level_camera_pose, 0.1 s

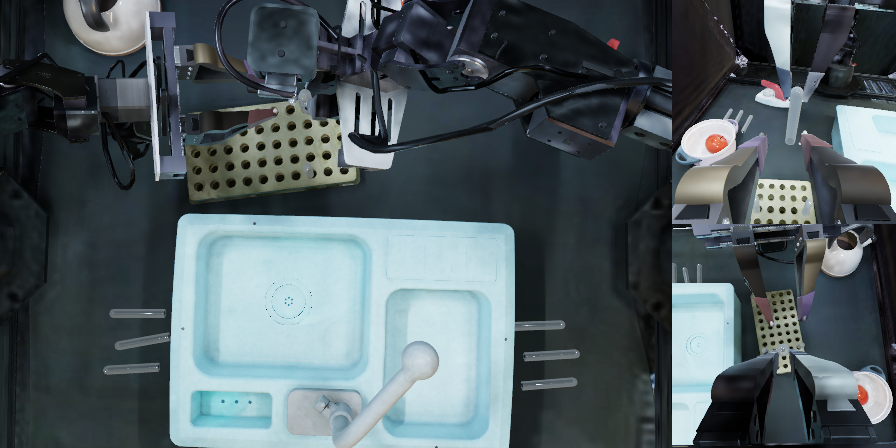R -21 605 142, -52 85 4, 6 0 100, 9. L -69 631 148, 94 32 8, 11 -6 -99, 25. Camera 875, 0 100 4, 100 0 0
R495651285448585504506500600009 L483658287594532508511494401025

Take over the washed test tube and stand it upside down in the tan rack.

R495652285448585503506500600000 L476660289591537521533467412025
